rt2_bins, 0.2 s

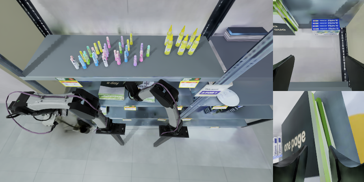R 376 146 74, 90 25 -35, -14 -59 -79, 36. L 106 510 238, 49 3 -87, -3 100 2, 87. Camera -194 42 859, 53 1 -85, 4 -100 1

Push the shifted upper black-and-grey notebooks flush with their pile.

0 128 128 128 128 128 128 148 128 128 128 128 128 128 0
